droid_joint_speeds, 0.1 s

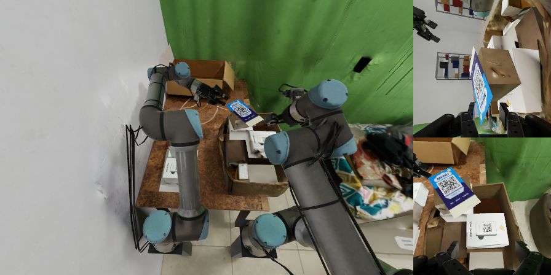R joints -73 -54 -113 -76 83 -163, 373 -282 429, 47 1 -88, -2 -100 -2, 87. L joints -83 -133 -49 -144 32 59, 660 -65 317, -33 -90 -30, 8 29 -95, 42. Camera -126 3 962, 62 4 -78, 4 -100 -2

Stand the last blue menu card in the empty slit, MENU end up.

[0.00, 0.00, 0.00, 0.00, 0.00, 0.00, 0.00, -0.03, 0.05, -0.10, 0.12, -0.03, -0.08, 0.51]
